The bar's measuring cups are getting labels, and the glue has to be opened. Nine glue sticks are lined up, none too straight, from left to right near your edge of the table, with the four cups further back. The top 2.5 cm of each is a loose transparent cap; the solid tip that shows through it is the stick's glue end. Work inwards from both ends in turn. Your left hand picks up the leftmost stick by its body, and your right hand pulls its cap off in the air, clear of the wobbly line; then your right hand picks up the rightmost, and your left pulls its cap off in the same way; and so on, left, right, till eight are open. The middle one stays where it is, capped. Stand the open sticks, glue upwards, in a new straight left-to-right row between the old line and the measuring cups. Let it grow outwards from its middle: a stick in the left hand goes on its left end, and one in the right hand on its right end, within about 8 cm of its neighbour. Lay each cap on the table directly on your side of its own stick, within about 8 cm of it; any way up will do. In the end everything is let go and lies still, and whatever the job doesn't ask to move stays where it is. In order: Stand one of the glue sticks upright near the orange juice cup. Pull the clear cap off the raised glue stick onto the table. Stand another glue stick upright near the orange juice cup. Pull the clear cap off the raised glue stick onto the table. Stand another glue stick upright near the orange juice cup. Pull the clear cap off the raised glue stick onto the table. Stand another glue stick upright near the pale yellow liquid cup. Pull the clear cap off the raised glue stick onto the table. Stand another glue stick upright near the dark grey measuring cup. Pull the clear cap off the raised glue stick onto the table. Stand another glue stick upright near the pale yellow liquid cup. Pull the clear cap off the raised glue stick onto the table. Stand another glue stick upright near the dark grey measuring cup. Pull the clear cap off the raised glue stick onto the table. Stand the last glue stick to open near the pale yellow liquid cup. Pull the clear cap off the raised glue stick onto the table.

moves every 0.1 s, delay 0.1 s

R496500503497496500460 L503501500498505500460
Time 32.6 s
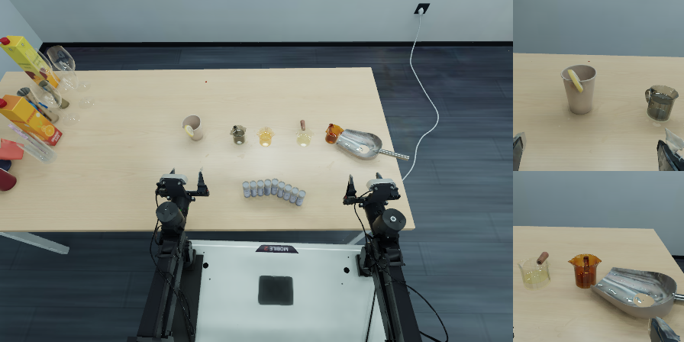C562 R583700351492504600600500509088 L439701356505504600600498495088

R492499507495492499460 L506503500497509500460
R486494511493487499471 L511504500495516501470
R482490513493484498490 L515501499495520501490
R481490514493482497500 L517498499496522502500
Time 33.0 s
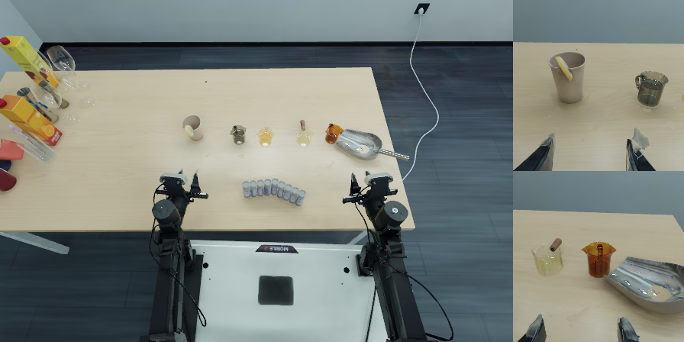C562 R580702354481515597598501519047 L440705356515511598599496485047

R481492514492481496500 L518496499497523503500
R480493514492481495500 L517496499497523504500
R480496513492481495500 L516496499498523504500
R481500512491482494500 L516498499498523505500
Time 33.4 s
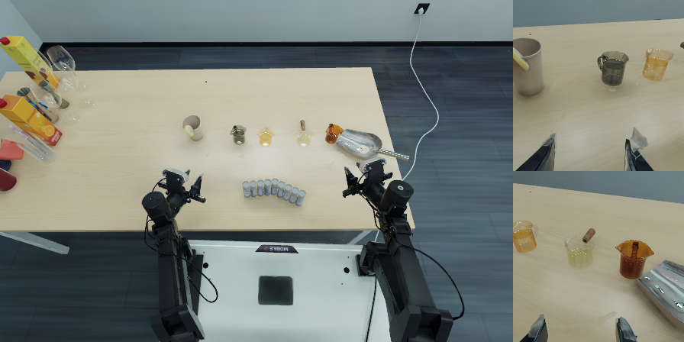C562 R574700359463526589592501538045 L444706356537519591593495463046

R481501512491482493500 L516500498498523505500
R482501511491481493500 L517502497498523506500
R481503509491481493500 L517504496497522506500
R481504508491481492500 L517506495497522506500
